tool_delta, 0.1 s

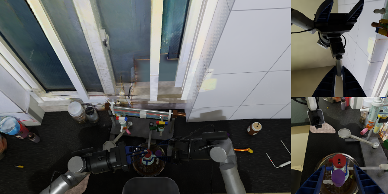R 50 1091 271, -86 50 9, 11 0 99, 53. L -21 983 245, 97 -9 21, -21 5 98, 11. Camera 1316, -1 89 45, 100 2 0

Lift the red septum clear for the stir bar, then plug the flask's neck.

R500500500500500500503 L500500500500500500489
